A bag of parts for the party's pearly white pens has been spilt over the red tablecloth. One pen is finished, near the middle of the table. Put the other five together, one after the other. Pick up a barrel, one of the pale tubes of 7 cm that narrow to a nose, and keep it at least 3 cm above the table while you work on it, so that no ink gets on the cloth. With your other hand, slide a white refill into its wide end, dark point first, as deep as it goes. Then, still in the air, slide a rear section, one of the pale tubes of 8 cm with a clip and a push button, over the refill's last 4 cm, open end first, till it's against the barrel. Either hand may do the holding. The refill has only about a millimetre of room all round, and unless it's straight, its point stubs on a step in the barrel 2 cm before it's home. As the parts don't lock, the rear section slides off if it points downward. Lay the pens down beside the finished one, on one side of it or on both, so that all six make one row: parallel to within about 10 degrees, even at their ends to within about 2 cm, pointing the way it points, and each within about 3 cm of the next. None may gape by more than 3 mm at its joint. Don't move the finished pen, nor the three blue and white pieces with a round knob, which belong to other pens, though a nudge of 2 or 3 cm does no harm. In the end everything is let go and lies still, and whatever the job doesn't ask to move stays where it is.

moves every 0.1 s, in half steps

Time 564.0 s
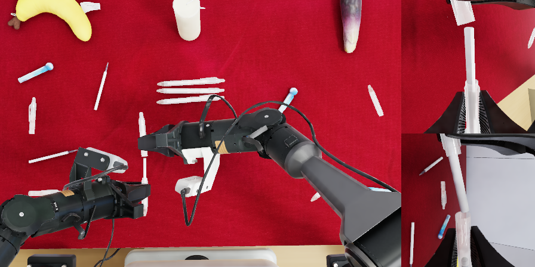C587 R469675251407535492466406496010 L472678231567573515575435484009

hold
hold
hold
hold
hold
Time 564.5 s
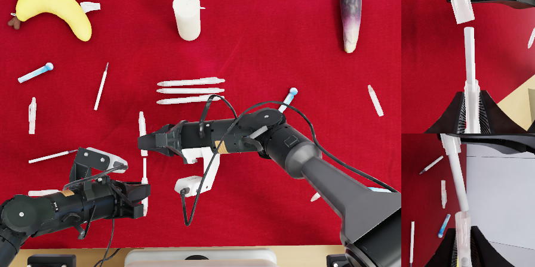C587 R469675251407535493465406496010 L472678231567573515575435484009

R500500498
R500500496
R500502494
R501502492
R501502492
R501502492
R501500492
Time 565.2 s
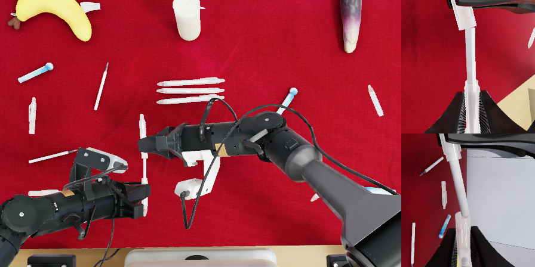C587 R469675250407535493465406496010 L472678231567573514575435484009

R501498490
R501498490
R503498488
R503498490
R502496494
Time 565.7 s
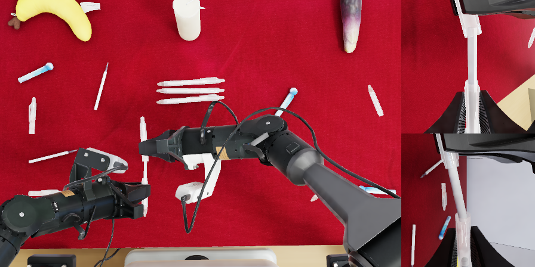C587 R469675249407535493465406496010 L472678230567573514575435484009

R500498496
R500498496
R500498496
R500498496
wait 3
R500498496508502501491
R501498492516506501491
R499500492524510502491
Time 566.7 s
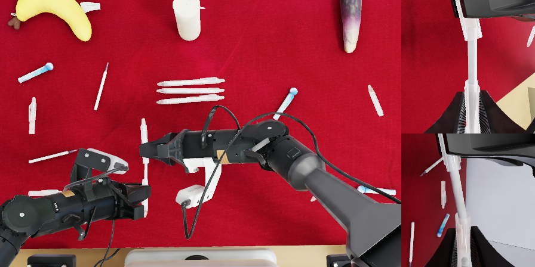C587 R470674248407535497465407492010 L472678230567573514574435484009

R498500494528512502491
R499502492528512502491 L498500504
R498504494528512502491
R499506492518510501491
R500506494510506499491
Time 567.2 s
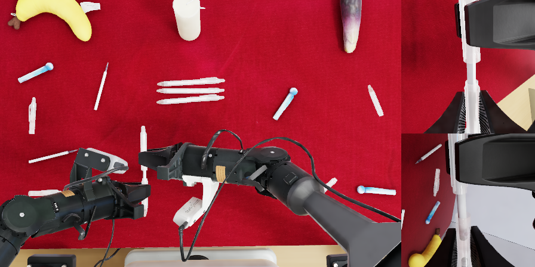C587 R469674245406533508466408478010 L472678230567573514575435484009

R501506492
R501508490
R500508494
R500506494
R501506492
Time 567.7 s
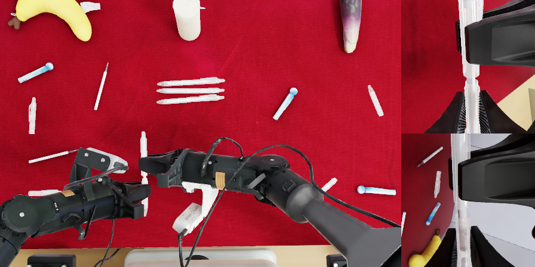C587 R469675243406533509466409477010 L472678231567573515575435484009

R500506494
R501506492
R501506490
R501504492
R499504492
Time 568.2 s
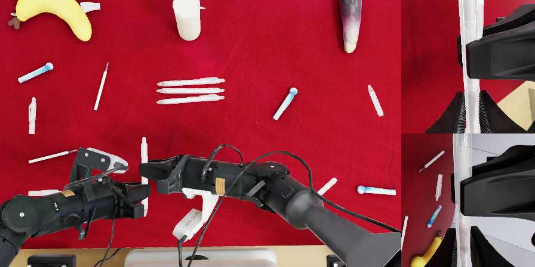C587 R470675240406534509465409477010 L472678231567573514575435484009

R499504490
R499504492
R499504492
R498504494
R498504494
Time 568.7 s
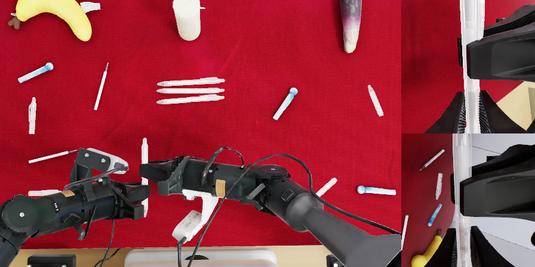C587 R470675240406533510465409478010 L472678230567573514574435483009

R498504494
R498504494
R498504494
R498504494
R498504494
R498504496
R498502496
R498502496
R498502496
R498502496
hold
R500500504
R499500508
R499500508498500500517
R499500508500500500517
R499498510500500500513
R501494516
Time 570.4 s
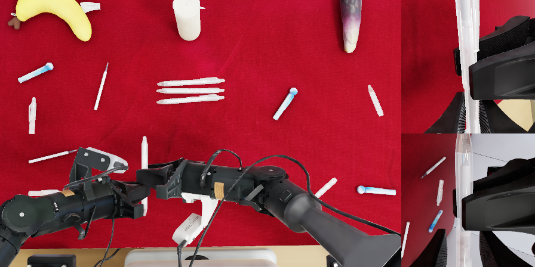C587 R469676238406534508465409478026 L472678231566573515575436483009

R502492520
R502492522502506502500
R523486518
R545478512
R552484524494512500500 L490488495498504504491
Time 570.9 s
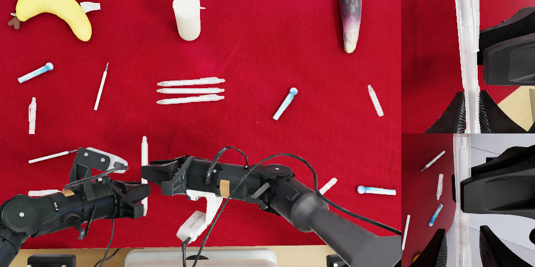C587 R473675240406534510465409478026 L472678231566573515575436483009

R547494536484518497500 L479476492497508508491
R540506551474528496500 L465464489497518516491
R541512564470536494500 L457460484496526524491
R540514570468540493500 L453460490498532530491
R542514576468542495500 L450460494497534532491
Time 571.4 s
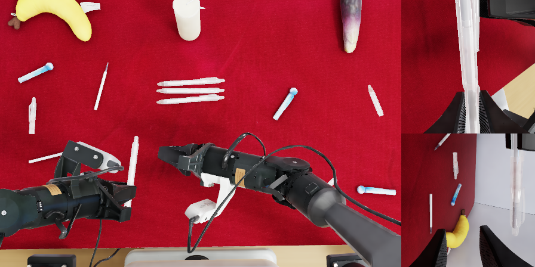C587 R479676248409538519461408498026 L466671231560579507578443476009

R542510578468544497506 L463476515500534530491
R542508578468544499506 L475492534500534530491
R544508576468546499505 L494514546500534530491
R546508574468546499500 L506528547500534530491
R548508572470546502500 L517536543502536528491
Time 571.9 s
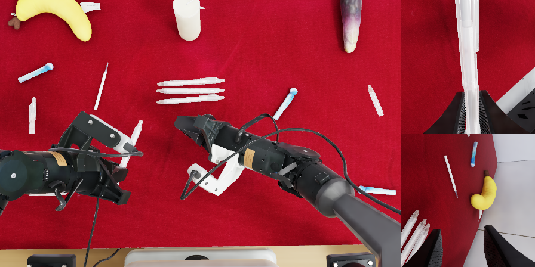C587 R487680262418547534464413532033 L463668239543590496580460455009

R548508570470546504500 L521540542504536526491
R551506568470546504500 L525542542504538526491
R551508566469546506500 L525544540506538527491
R553510563471546506505 L527544540508540525491
R555510561471546506505 L527544540508540523491
